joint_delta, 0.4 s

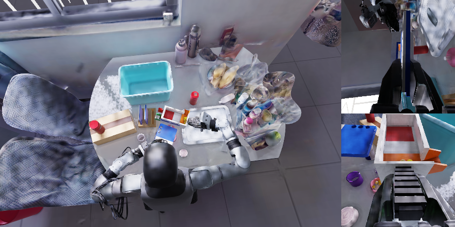R joints -29 -78 22 1 62 -2 59, 287 -144 172, 32 88 -34, 94 -35 -1, 22. L joints -1 64 -12 -44 43 -21 -6, 196 20 176, 45 -89 -10, 3 13 -99, 8. Camera -21 -20 1068, 37 -2 -93, -8 -100 -1

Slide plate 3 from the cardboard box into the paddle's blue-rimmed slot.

R500500500500500500500478 L478467472485524539466492
